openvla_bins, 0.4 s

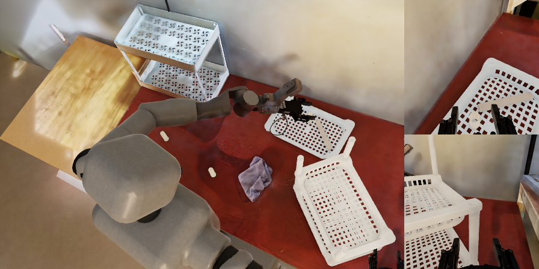R 524 340 980, 22 -85 48, 96 9 -27, 52. L 394 -87 1265, 95 10 31, 5 89 -45, 51. Camera 1240, -20 -43 -88

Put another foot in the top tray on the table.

128 128 128 128 128 128 189 114 134 122 137 141 143 190
